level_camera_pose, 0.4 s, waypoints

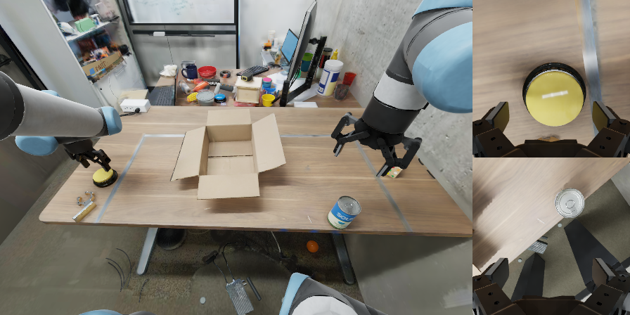R 273 333 299, -2 100 -4, 73 -1 -68, 85. L -540 568 493, 0 100 0, 98 0 -21, 85. Camera 637, -1 72 69, 100 1 0
R568583325498600496573499432085 L365642373500600500598500479085

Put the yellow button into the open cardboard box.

L366653372500600499598500480085
